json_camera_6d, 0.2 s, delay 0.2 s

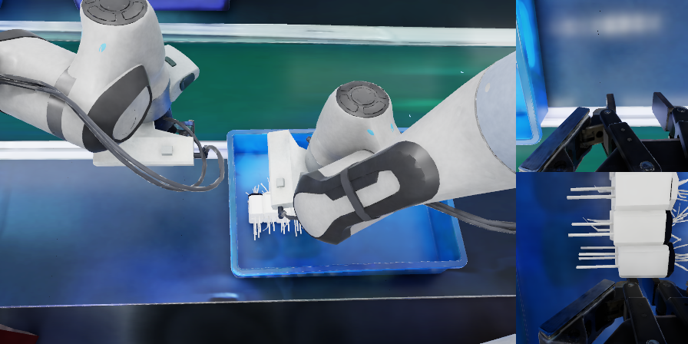R 100 63 904, -11 46 88, -5 -89 46, 14. L -174 -27 808, -6 45 89, -100 2 -8, 42. Camera 857, 5 -45 -89
{"right": {"position": [0.100, 0.063, 0.904], "rotation": [-0.993, -0.006, -0.119, -0.050, -0.887, 0.459], "gripper": 0.014}, "left": {"position": [-0.174, -0.027, 0.808], "rotation": [0.052, 0.893, -0.446, -0.997, 0.020, -0.076], "gripper": 0.042}}

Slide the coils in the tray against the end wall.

{"right": {"position": [0.060, 0.070, 0.904], "rotation": [-0.992, -0.003, -0.124, -0.058, -0.874, 0.482], "gripper": 0.014}, "left": {"position": [-0.174, -0.027, 0.808], "rotation": [0.052, 0.894, -0.446, -0.997, 0.020, -0.076], "gripper": 0.042}}
